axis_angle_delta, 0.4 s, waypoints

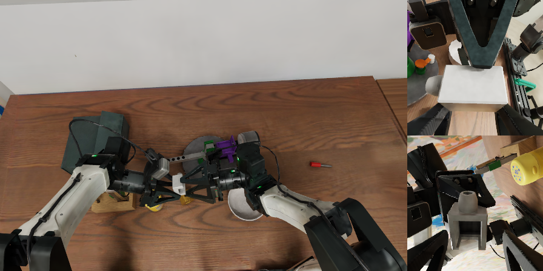R 249 32 188, -7 99 -12, -37 -14 -92, 56. L 246 66 176, -11 -91 -41, -92 -6 39, 44. Camera 55 -3 819, 48 -3 -88, -6 -100 -1

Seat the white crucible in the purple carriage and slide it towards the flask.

right position: 0.7 1.4 0.1; rotation: -0.22 -0.24 -0.95 2.1; gripper: 5.6
left position: 0.0 0.0 0.0; rotation: -0.12 -0.99 -0.02 0.1; gripper: 3.2
